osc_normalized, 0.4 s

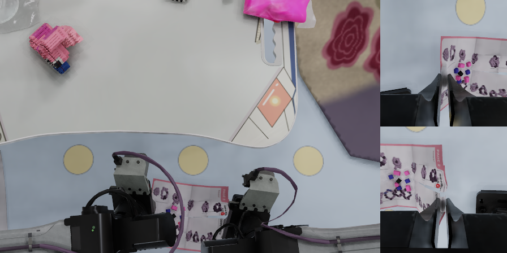R 45 -86 -171, 51 20 -84, -8 -96 -28, 9. L 80 76 -173, 57 -23 -79, -7 -97 23, 9. Camera -9 -9 865, 24 0 -97, 1 -100 0

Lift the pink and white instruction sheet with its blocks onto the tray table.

[-0.027, -0.001, 0.308, 0.101, -0.010, 0.058, 0.92, -0.058, 0.031, 0.308, -0.097, 0.000, 0.039, 0.95]
